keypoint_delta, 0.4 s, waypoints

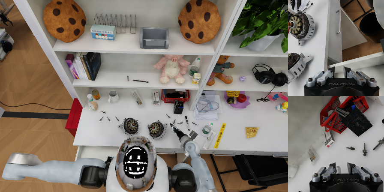R 235 1263 590, -32 50 81, 69 70 -17, 29. L -164 1304 336, 59 66 47, -3 59 -80, 22. Camera 1368, 1 82 57, 100 -1 0

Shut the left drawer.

R502474526514543484530534471 L423554376488496525450505532
